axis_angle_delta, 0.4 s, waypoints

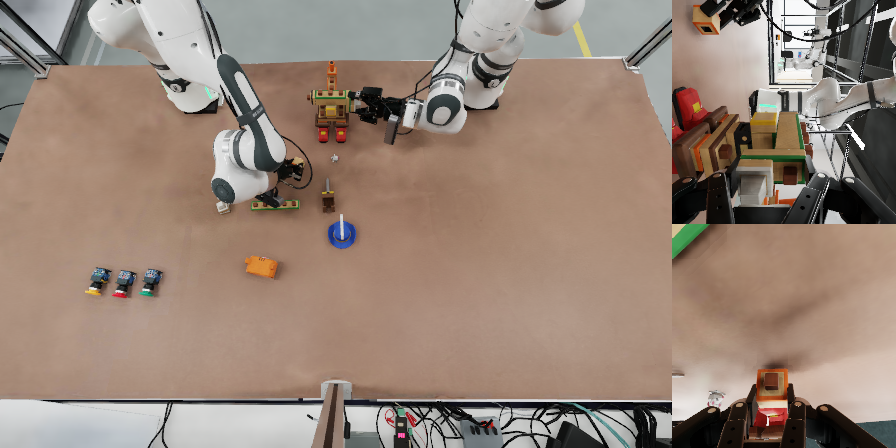R 291 -128 31, -62 38 -69, -49 -87 -4, 32. L 133 53 142, -25 -97 0, 1 -1 100, 63. Camera 826 28 928, -33 -2 -94, 0 100 -2

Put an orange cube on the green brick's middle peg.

right position: -0.1 -0.4 4.9; rotation: -0.99 0.13 0.09 0.5; gripper: 0.0
left position: 0.0 0.0 0.0; rotation: 0.18 -0.32 -0.93 0.1; gripper: 2.3
